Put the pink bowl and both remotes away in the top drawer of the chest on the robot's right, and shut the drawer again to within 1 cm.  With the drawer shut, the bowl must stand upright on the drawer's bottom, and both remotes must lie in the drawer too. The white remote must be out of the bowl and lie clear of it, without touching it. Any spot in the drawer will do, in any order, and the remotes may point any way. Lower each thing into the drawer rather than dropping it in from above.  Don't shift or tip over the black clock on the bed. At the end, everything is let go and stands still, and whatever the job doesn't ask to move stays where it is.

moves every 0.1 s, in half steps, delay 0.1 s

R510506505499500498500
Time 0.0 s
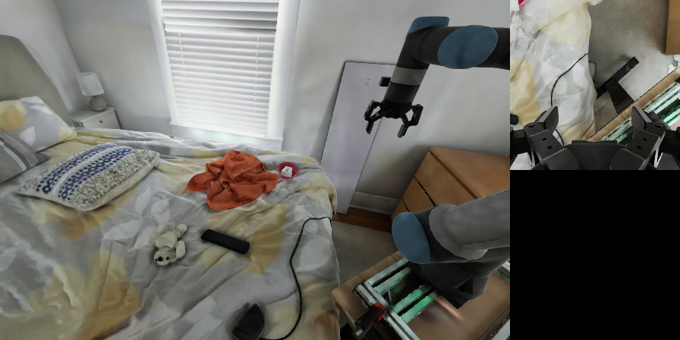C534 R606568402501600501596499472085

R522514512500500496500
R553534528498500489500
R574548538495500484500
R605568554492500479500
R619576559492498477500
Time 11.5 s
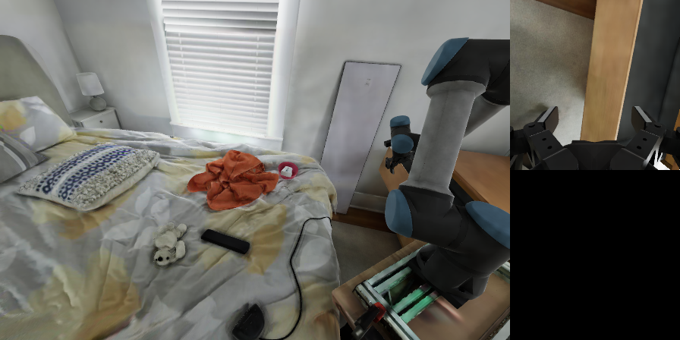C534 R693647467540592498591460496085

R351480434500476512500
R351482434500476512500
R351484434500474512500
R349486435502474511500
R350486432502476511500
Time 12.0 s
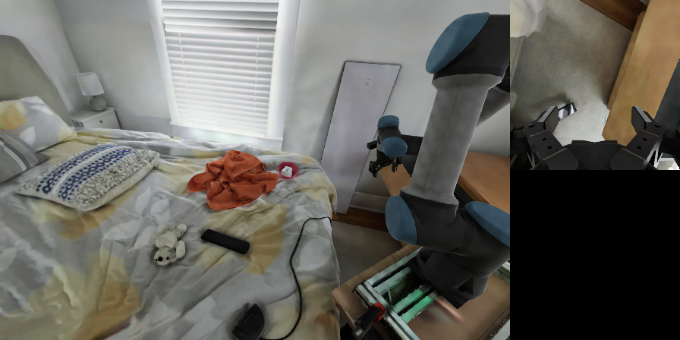C534 R659643451532595505594468514085

R350488432502476511500
R350490432500476512500
R348494433500476512500
R349496430500476512500
R349496430502476511500
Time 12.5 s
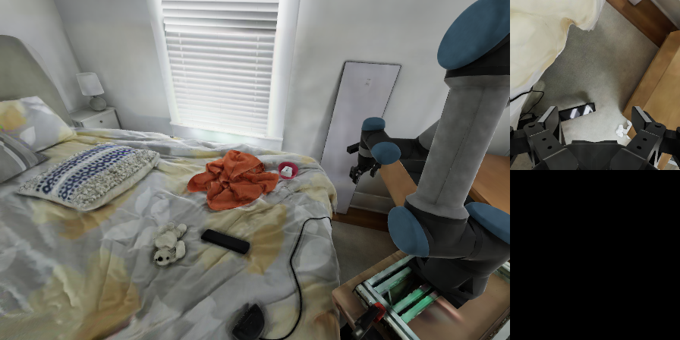C534 R624640436522597511592476532085

R349498430500476512500
R349500430500476512500
R348502429500476512500
R348502429500476512500
R348504429500476512500
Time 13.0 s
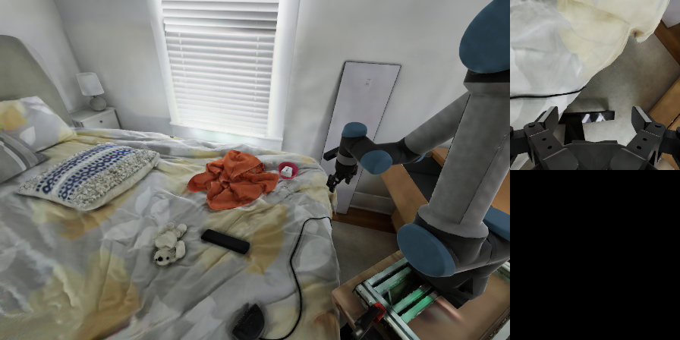C534 R593640421512598515586483547085

R350506429500476512500
R349510430500476512500
R349510430500476512500
R349512430500476512500
R349514430502476511500
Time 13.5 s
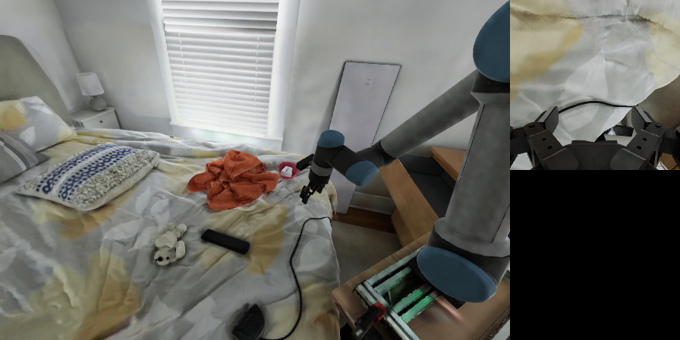C534 R555642404498599517576490564085

R347518432500476512500
R346518430500476512500
R349520430500476512500
R350520429500476512500
R350524429500476512500
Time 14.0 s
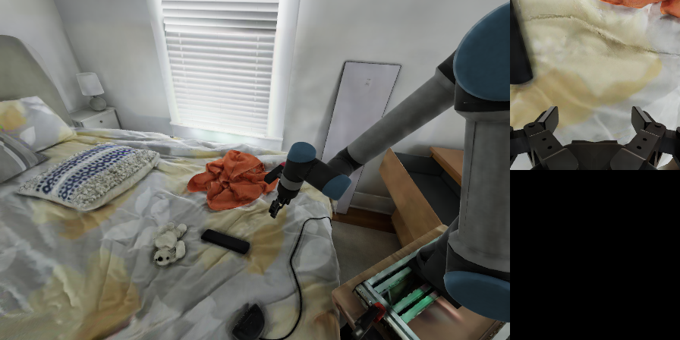C534 R524645389487598517564495577085

R349524428499476510500
R365524437501478509500
R382522445500480507500
R421518462500486507500
R447514472499492503500
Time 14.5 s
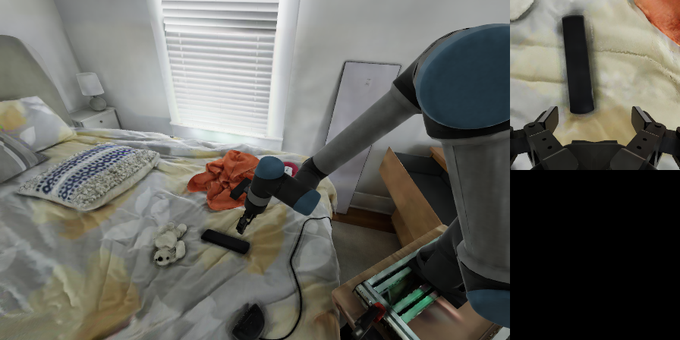C534 R492649374477596514549500587085

R478508488
R488506493
R499506498
R500506500
hold
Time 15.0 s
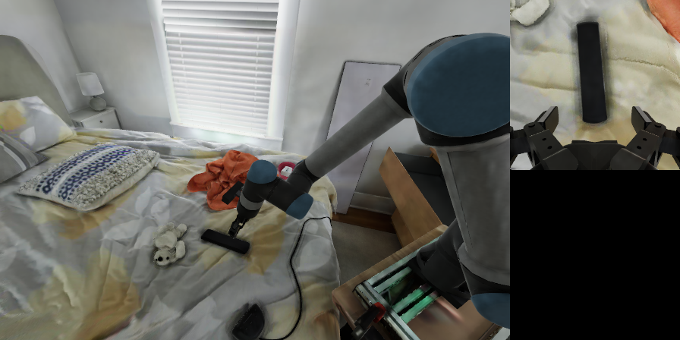C534 R489650373476596513548500588085

hold
hold
R490510504501498502500
R481520507500496504500
R457548518503492508500
R441568523504488510500
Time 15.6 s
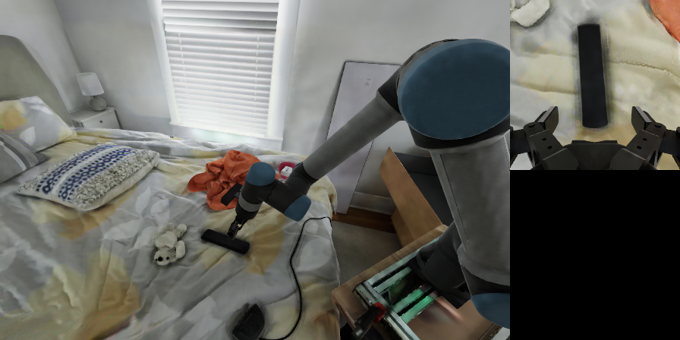C534 R486654374474596513546500589085

R435588528505488508500
R440594524504490507500
R458582520502496503500
R474564512
R487542506
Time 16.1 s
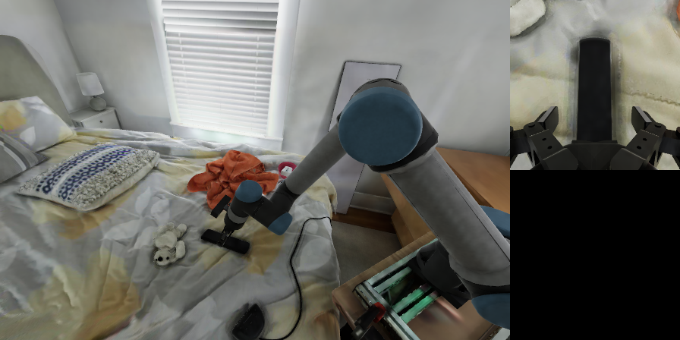C534 R474671379468594514541500591085

R489532505
R494516502
R497508499
hold
hold
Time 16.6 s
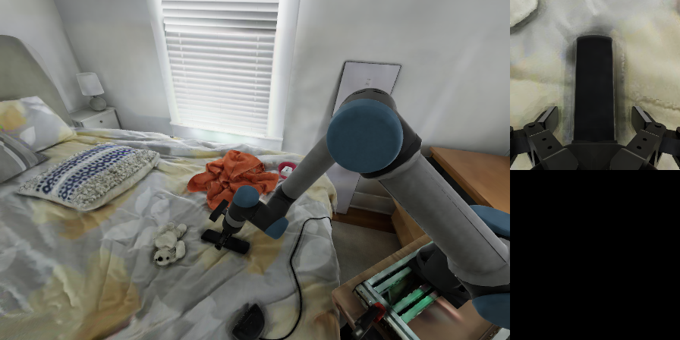C534 R472677380468594514541500591085

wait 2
R500500500500500500460
R500500500500500500460
R500500500500500500460
R500500500500500500460
R500500500500500500460
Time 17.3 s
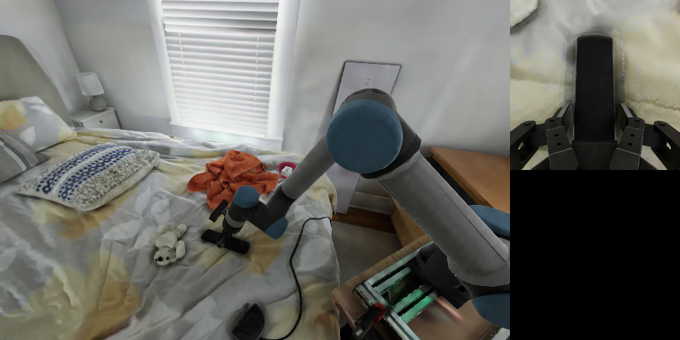C534 R472676380468594514541500591051

R503496498500500500460
R502496499500500500460
R500500500500500500460
hold
hold
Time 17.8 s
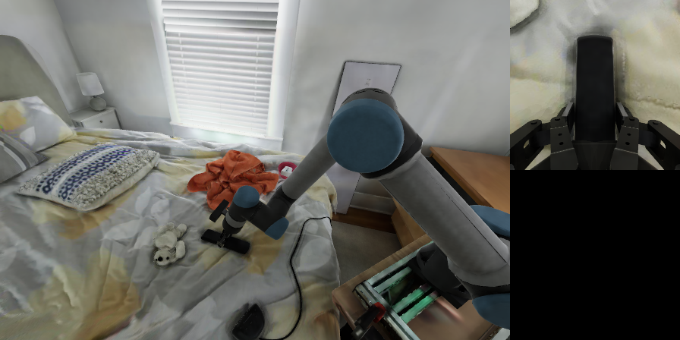C534 R472676379468594514541500591046

hold
hold
R502486499
R502474499
R506436501
R508410505
